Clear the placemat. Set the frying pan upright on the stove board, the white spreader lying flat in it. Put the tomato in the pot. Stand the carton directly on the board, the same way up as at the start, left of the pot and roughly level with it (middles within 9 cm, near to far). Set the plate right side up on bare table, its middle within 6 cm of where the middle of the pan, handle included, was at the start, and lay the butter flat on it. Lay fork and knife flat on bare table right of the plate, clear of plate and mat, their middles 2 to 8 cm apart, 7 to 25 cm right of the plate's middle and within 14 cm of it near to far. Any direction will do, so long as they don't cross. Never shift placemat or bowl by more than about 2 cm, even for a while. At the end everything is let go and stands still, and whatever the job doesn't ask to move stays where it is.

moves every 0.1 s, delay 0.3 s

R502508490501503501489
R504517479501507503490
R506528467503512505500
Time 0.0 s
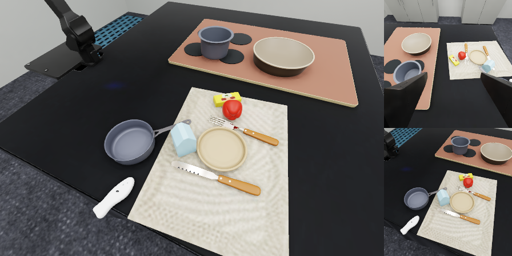C554 R476523365572563471462500408087

R507532461504515506500
R507537454505520508500
R508540451506523509500
R509541449508524508500
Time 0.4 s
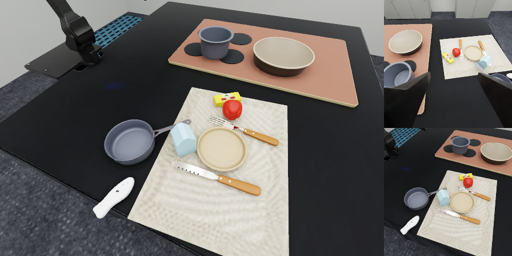C554 R478532353563569464449501414075

R509541448509524507500
R509541450509524506500
R509540451509523506500
R508536456508519505500
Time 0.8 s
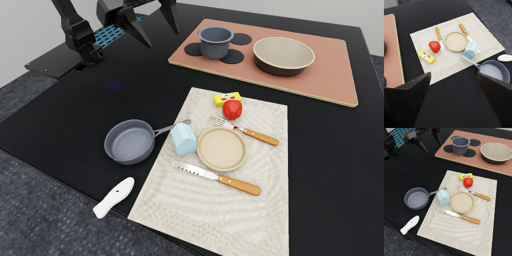C554 R481549333540579454424501435076

R507532460507516503500
R506526468505512502500
R505521474504510502500
R503510487502505501500
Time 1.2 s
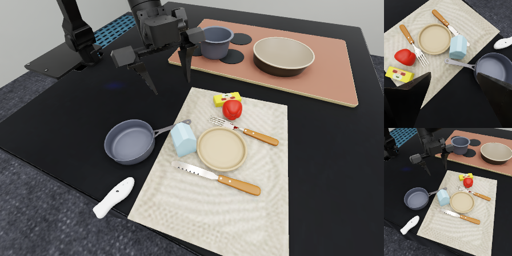C554 R484565315521587455409501458076

R501503496
hold
hold
hold
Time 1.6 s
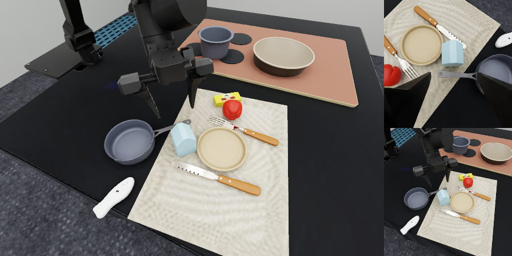C554 R485571309515589457406500467076

hold
R503493492499500500500
R505487485498500499500
R508496477
R509509472498499500500
R508525479498499500500
R505534488498499500500
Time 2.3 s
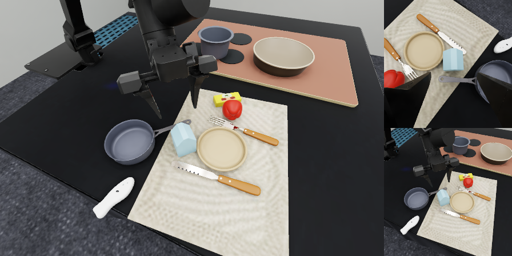C554 R487567304517588455406501467076

R503534495
R501529498
R500520499
R500516499
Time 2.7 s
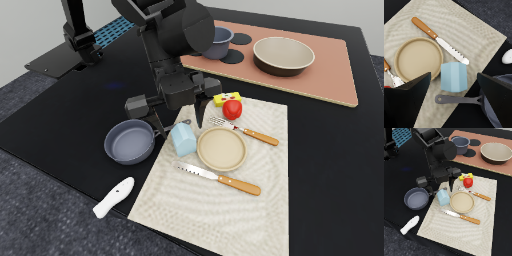C554 R489580298517587454406500466076

R500509500
R500504500
hold
hold
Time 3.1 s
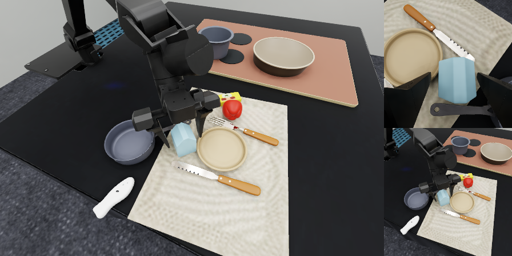C554 R489586298517587453406500465076

hold
R500501500500500500460
R500500500500500500460
R500501500500500500460
R500500500500500500460
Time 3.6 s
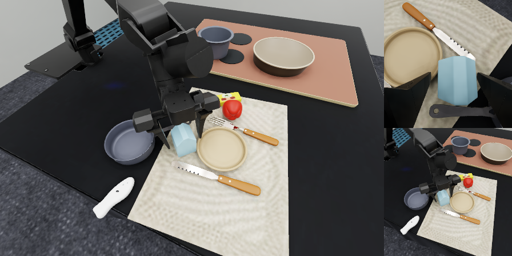C554 R489586298517587453406500465062

R499500501500500500460
R500500500500500500460
hold
hold
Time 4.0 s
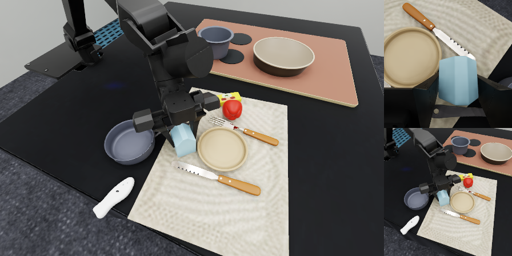C554 R489586298517587453406500465045

hold
hold
hold
hold
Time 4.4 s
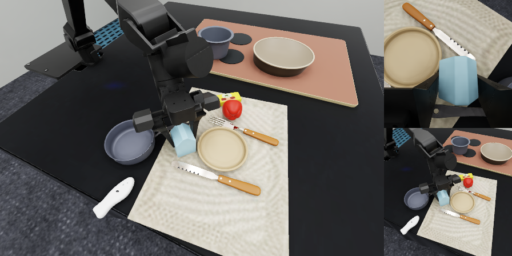C554 R489586298517587453406500465045

R497490500
R494481500
R492467502500498499490
R491457505499496499490
R498455523499492500490
R505457538500490500490
R515472554500489500490
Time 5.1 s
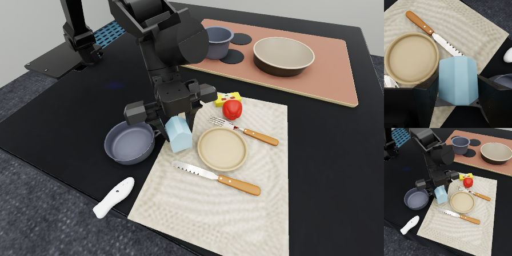C554 R486573299519587454407500462045

R519484559500489499490
R523493562500487500490
R524494562500487500490
R524493562500487500490
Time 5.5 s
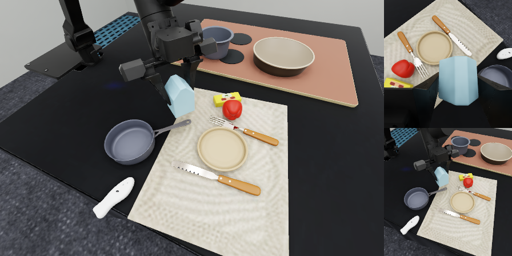C554 R491563317525587457414500449045

R523494562500487500490
R523494562500486500490
R523494561500486500490
R524494562500486499490
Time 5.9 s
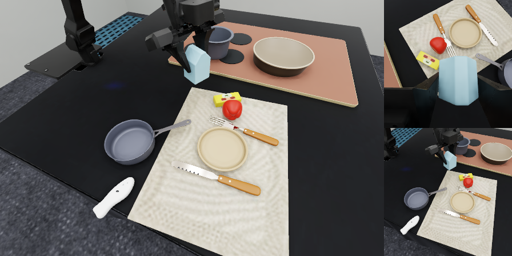C554 R502560345534587463426500432045

R524493562500486499490
R524493562500485499490
R524494562500485500490
R524494562500486500490
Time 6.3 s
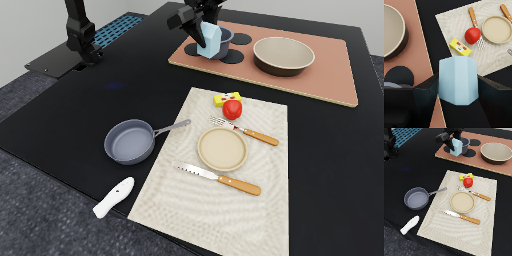C554 R511557370541586471442500419045

R524494562500486500490
R524494562500486500490
R524494561500487500490
R524495562501487498490
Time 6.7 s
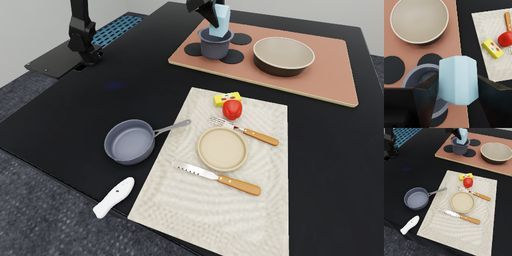C554 R520556392545587478457500410045

R523496563501487495490
R522511558501488496490
R521525553501489497490
R514541535499490501490
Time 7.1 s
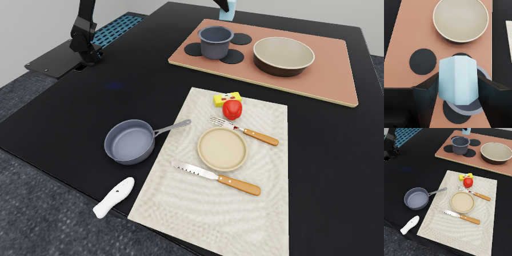C554 R529555417550586488474501403045

R507549520498491505490
R503546506499494504490
R501540501500496502490
R501528500
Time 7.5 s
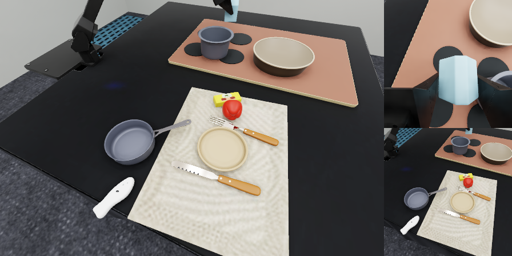C554 R535570433551586494489500401045

R500520500
R500509501
R500502501
hold
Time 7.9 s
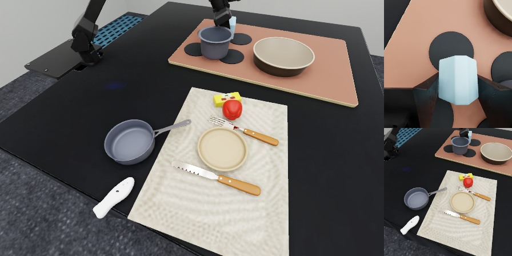C554 R534583433549587496492500400045

hold
hold
R501499500500501499521
R501499500500500499521
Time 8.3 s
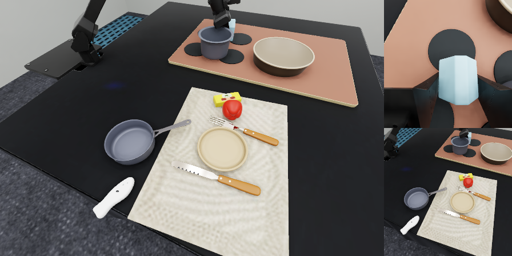C554 R534583433549587496492500400045

R500490499500500500520
R500481499
R500467499
R499459498
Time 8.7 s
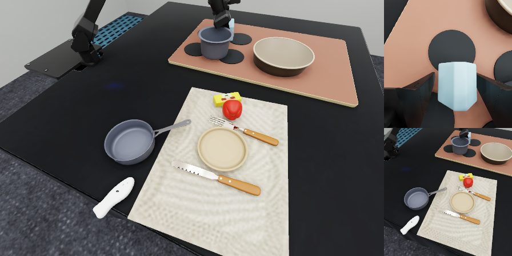C554 R534581433550587496492500400065

R496453485500500498500
R494450473
R491466455
R488480443
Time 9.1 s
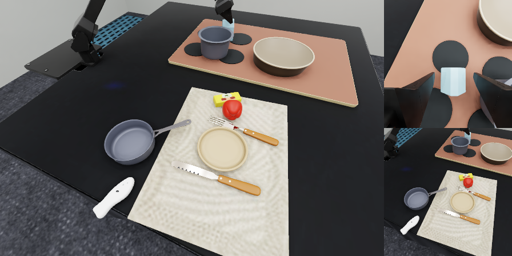C554 R534564429551586496492500400064

R486496437499500500500
R486502437
R485506438
R486509438499500499500
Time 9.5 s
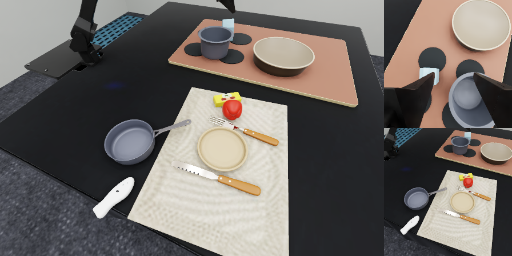C554 R530556410551586496491500400064

R486511438
R486512439499500498500
R486513438
R486515438
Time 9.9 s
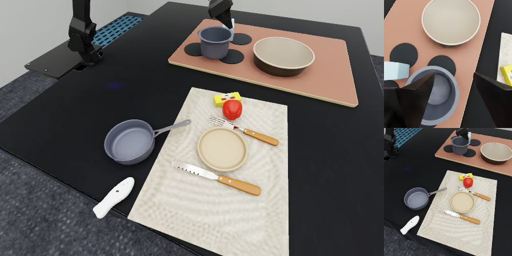C554 R524560381552585495491499400064

R487514439
R486516439500500499500
R487515440
R487515441499499499500
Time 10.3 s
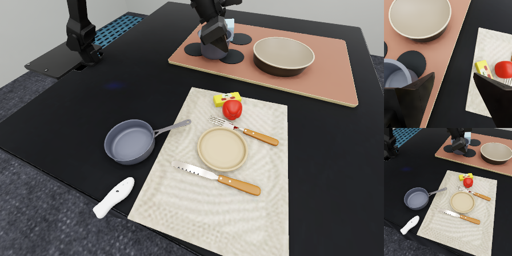C554 R519564359554584495491500400064

R488514446
R489513452
R493510462
R494508469500500499500
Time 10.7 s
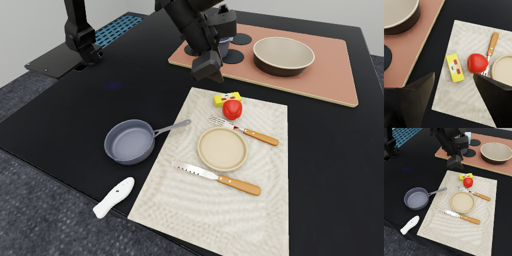C554 R513571333555583495492500400064

R496505483
R499502495
hold
hold
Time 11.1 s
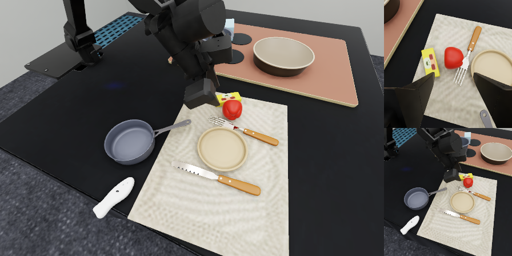C554 R510574323556583495491500400064

hold
hold
hold
hold
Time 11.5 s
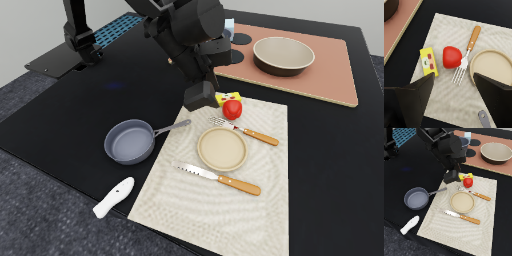C554 R511574323556583495492500400064

R511496499
R522493498
R530505499
R531520498
R521530498
R511531499
R504525499
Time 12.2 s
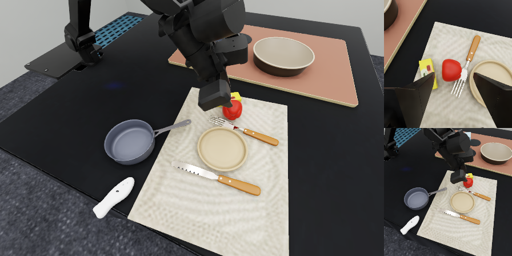C554 R521576323556583495492500400064

R502520500
R501510500
R500503500
hold
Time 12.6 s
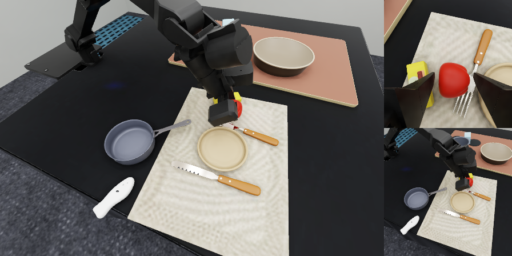C554 R523587322556583496492500400064

hold
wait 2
R500500501500500500460
R500500501500500500460
R500500500500500500460
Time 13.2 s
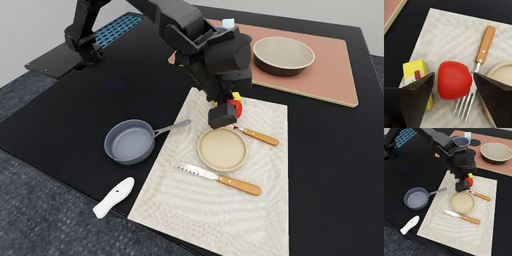C554 R523588322556583496492500400057

R500500499500500500461
R501499500500500500461
R501500500500500500461
hold
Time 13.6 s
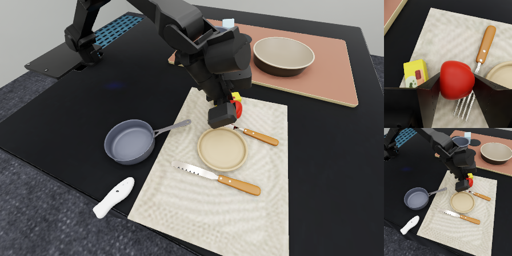C554 R524588322556583496492500400040

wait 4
R501491504
R501483508
R502475519
R502471528500500502490
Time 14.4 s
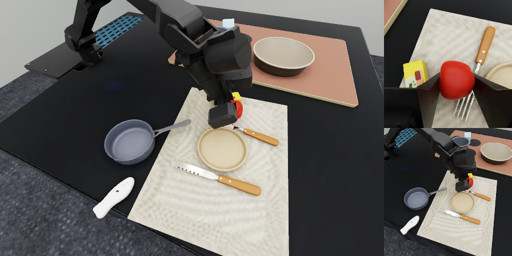C554 R524587323555583496492500400040

R500471542501501505490
R498470550501502507490
R497473557501502507490
R496476559501501508490
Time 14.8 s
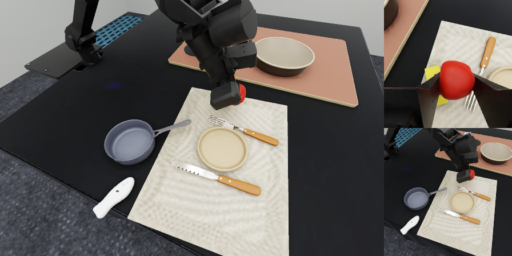C554 R525574336552585495491500400040

R495481560502502508490
R495483561502502509490
R495485563501502508490
R494486563501502508490
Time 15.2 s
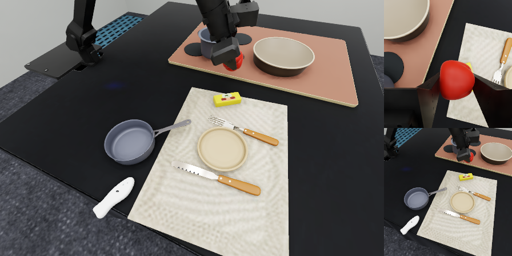C554 R523565360542591496489500401040

R494491561501501506490
R494492559501501503490
R495498552501501503490
R495500546501501503490
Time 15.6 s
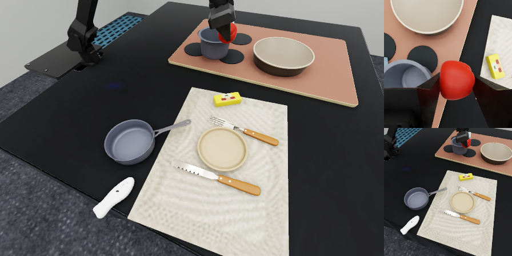C554 R522560382533594496487500401040

R496506534501501504490
R497511525500501504490
R498508513
R499503504
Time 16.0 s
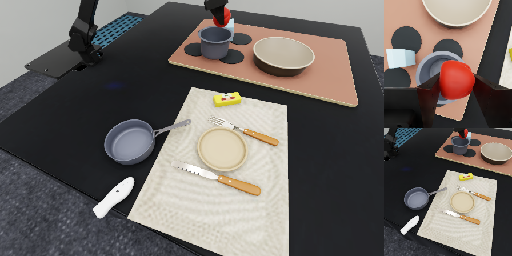C554 R520560401530595496486501401040

hold
hold
hold
hold
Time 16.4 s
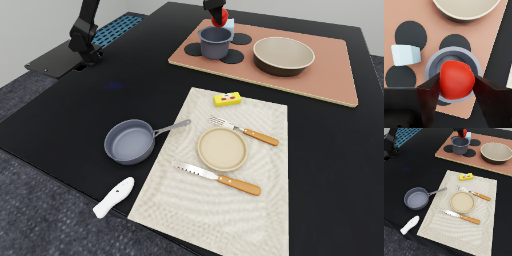C554 R519562403527596496485500401040

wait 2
R500511500500496502490
R500520501501492504490
R500530501500488505490
R500534502500486506490
R500532501500491504490
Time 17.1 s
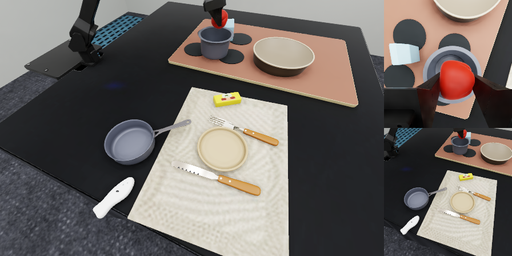C554 R519565403525597497490499400040

R500527501500496501490
R500520501
R501515501
R501507500
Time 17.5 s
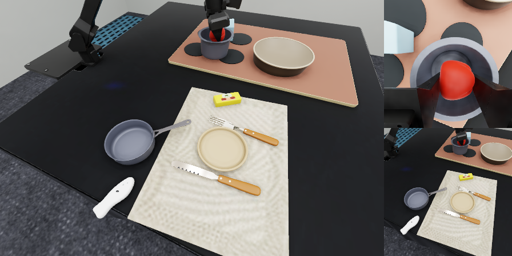C554 R519578403520598500503500400040

hold
hold
hold
R500500500500500500515
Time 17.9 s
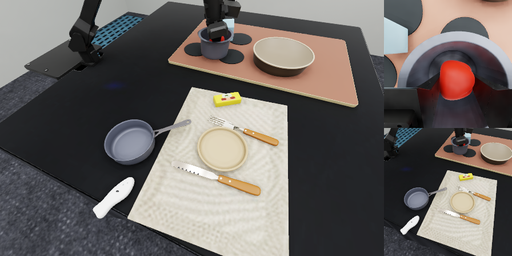C554 R519581403521598500503500400040

R500499500500500500515
R500491500500500500515
R500482500
R499469497500504499500
R497462494500508499500
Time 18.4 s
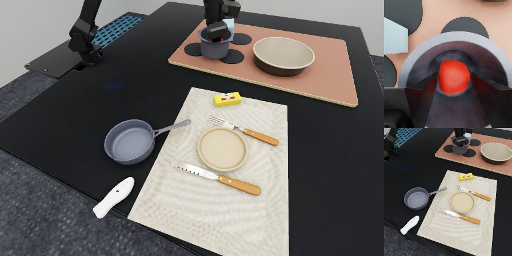C554 R519580403521598500503500400055

R489460479501514498500
R482464464501519497500
R475479451500522497500
R473490446500523496500
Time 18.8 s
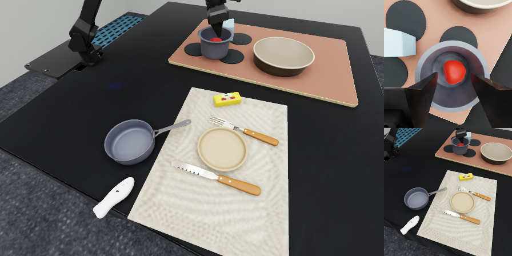C554 R517566401522597499494500400054

R471499444500525496500
R471502443499526496500
R472504444499526496500
R472506445499526496500
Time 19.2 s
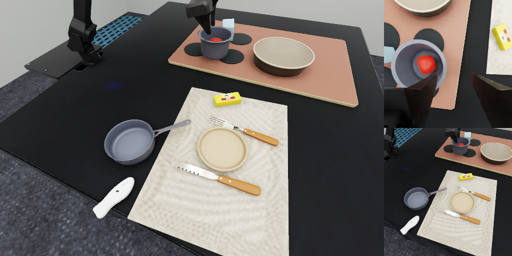C554 R507560379526596491462501407054

R472507446498527496500
R473507447497527496500
R473508447497526496500
R473509447497526496500
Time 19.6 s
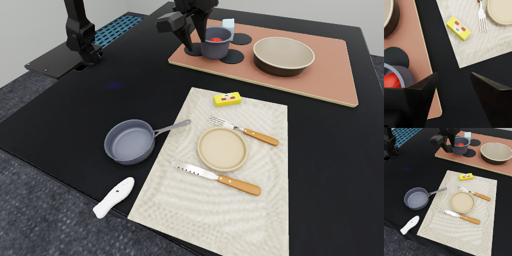C554 R495562354525594477428502431054

R473509447496526497500
R473509448496527497500
R472510447496527498500
R471510445496526498500
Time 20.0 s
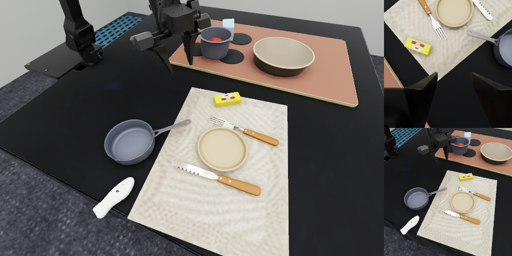C554 R484565333518591464408503461054

R471510444496526498500
R472510444496526498500
R472511445496524499500
R472510446496522499500
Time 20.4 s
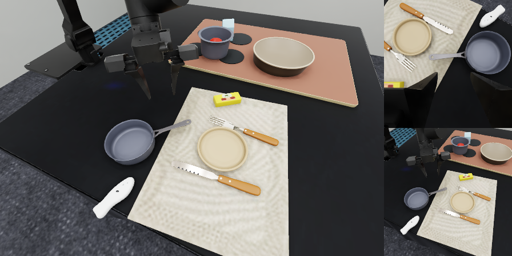C554 R474569313507589455400504492054

R475510452496519500500
R477509457497517500500
R482508466498512500500
R486506472499509500500
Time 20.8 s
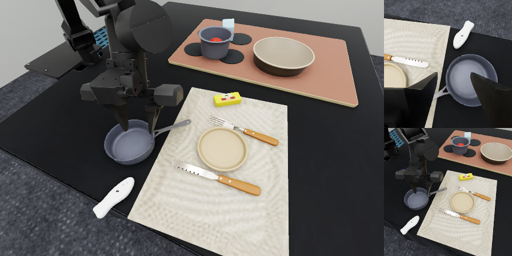C554 R462573292493586450403505523054

R492504485499505501500
R498501495
hold
hold
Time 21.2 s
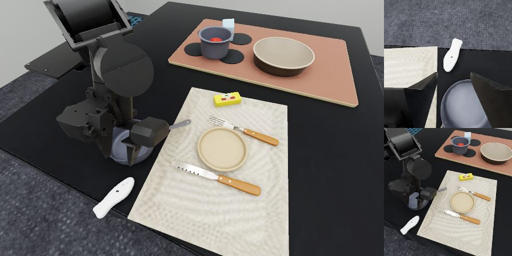C554 R456576281485585450407505536054

hold
hold
R497505491
R494510483
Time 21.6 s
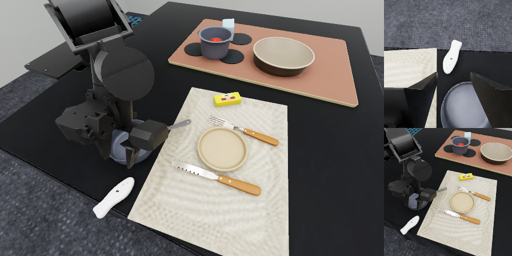C554 R457576281485585449407505536054

R492517476
R491522474
R494523478
R496522484
R499518491
